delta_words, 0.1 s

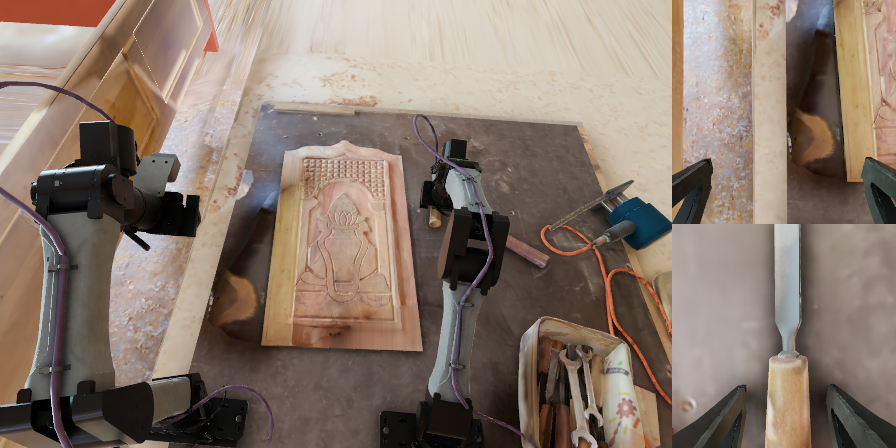R 298 860 643, 5 94 34, 99 0 -15, 49. L -277 568 387, 3 88 47, 100 0 -7, 90. Camera 874, 2 83 55, 100 -3 0

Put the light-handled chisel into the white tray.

R right 2 down 5 away 2 tipaway 0 open 1 L right 0
